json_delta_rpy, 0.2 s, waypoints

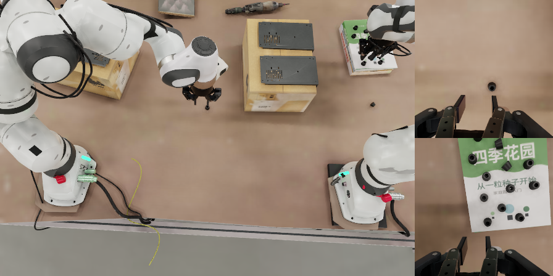R 457 -561 126, -2 1 -100, 1 -100 -1, 32. L 260 60 68, -2 2 -100, 1 -100 -2, 44. Camera -278 22 1205, 33 1 -94, 5 -100 1

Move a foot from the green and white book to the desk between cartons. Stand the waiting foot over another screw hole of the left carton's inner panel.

{"right": {"position": {"x": 15.1, "y": -15.7, "z": -17.3}, "rotation": {"roll": -0.9, "pitch": -0.9, "yaw": 0.6}, "grip": 0.37}, "left": {"position": {"x": 5.7, "y": -18.2, "z": -15.4}, "rotation": {"roll": -1.1, "pitch": -1.0, "yaw": 0.7}}}
